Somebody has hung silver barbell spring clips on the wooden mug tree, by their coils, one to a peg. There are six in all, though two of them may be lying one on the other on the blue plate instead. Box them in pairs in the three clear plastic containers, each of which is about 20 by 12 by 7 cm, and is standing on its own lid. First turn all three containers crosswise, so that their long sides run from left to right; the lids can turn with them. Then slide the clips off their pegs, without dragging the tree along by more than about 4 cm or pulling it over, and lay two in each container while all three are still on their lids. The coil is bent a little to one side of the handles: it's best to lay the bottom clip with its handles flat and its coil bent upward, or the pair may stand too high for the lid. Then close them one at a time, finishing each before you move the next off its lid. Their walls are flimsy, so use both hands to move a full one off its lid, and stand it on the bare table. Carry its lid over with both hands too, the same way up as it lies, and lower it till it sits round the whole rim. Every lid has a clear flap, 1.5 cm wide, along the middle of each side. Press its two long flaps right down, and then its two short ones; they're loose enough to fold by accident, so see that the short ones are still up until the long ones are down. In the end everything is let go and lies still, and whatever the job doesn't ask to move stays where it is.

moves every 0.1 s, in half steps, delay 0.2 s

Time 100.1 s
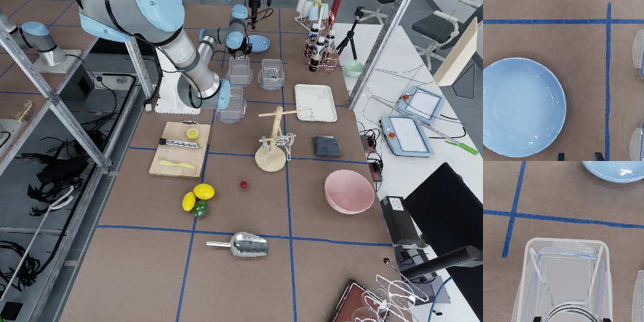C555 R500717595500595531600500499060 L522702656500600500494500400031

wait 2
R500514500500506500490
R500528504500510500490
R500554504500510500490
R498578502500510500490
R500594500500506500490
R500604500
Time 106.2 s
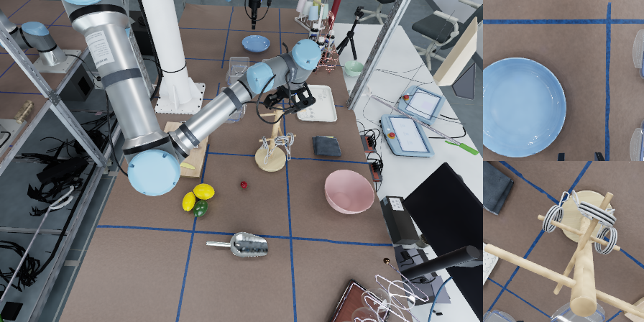C555 R539668432492591541409510461087 L522702656500600500494500400031

R525586379496542517500
R518570407497532512500
R512546440499520508500
R508528465498512504500
R504514481500506502500
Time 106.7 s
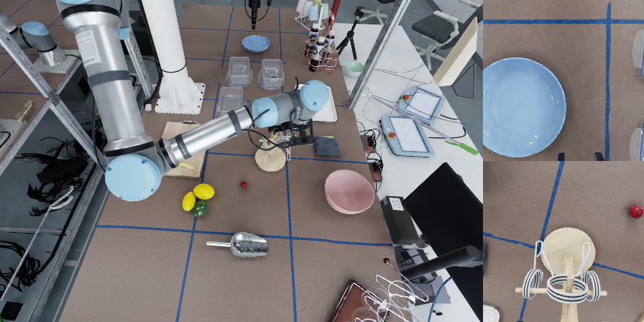C555 R543680413493591541401500483087 L522702656500600500494500400031

R503506492
R502502496
R502498498
hold
hold
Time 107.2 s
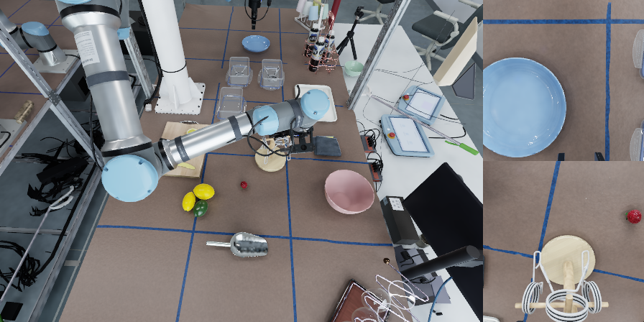C555 R544683410493591542401498487087 L522702656500600500494500400031

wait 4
R499512510
R498526520
R494548535498500498500
R491570545
R489582547
R491586547
R490580541
